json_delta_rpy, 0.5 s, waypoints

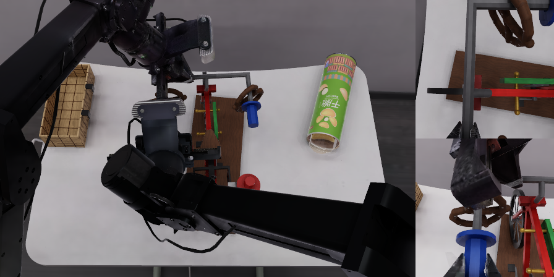R 330 71 196, 87 6 -49, 7 -100 0, 17. L 433 36 198, 4 -54 -84, -100 -6 0, 8. Camera 2 0 866, 42 0 -91, 0 -100 0

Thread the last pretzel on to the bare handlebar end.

{"right": {"position": {"x": 13.8, "y": 1.1, "z": 0.2}, "rotation": {"roll": 0.4, "pitch": -0.2, "yaw": -0.1}, "grip": 0.00}, "left": {"position": {"x": -1.8, "y": 0.2, "z": 0.2}, "rotation": {"roll": 0.0, "pitch": -0.1, "yaw": 0.1}, "grip": 0.00}}
